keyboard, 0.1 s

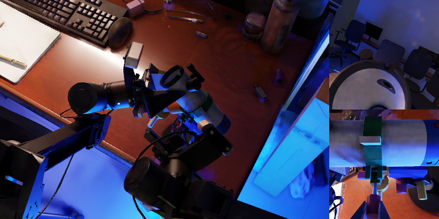R 10 649 298, 6 44 89, 62 68 -38, 14. L 13 610 388, 97 -22 2, -8 -42 -90, 56. Camera 879, -3 88 48, 100 3 0

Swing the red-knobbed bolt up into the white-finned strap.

R> d2 r2 w1 k2 q1 j1 x3 L> x40
